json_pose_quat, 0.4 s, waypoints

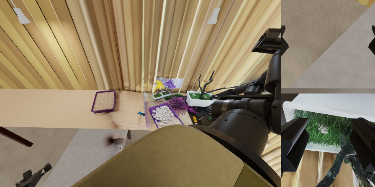R 224 -935 185, 43 -30 -85, 52 85 -4, 43. L 593 425 8, 73 4 -69, 3 -100 -2, 77. Base. Head -34 41. Camera 103 -34 795, 61 -43 -67, -58 -82 0
{"right": {"position": [0.224, -0.935, 0.185], "rotation": [0.259, 0.255, 0.927, -0.092], "gripper": 0.043}, "left": {"position": [0.593, 0.425, 0.008], "rotation": [0.017, -0.918, -0.009, -0.396], "gripper": 0.077}, "base": [0.000, 0.000, 0.000], "head": [-0.601, 0.722]}

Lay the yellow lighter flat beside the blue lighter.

{"right": {"position": [0.228, -0.841, 0.095], "rotation": [0.115, 0.345, 0.930, -0.052], "gripper": 0.044}, "left": {"rotation": [0.017, -0.918, -0.009, -0.397]}, "base": [0.000, 0.000, 0.002], "head": [-0.599, 0.723]}
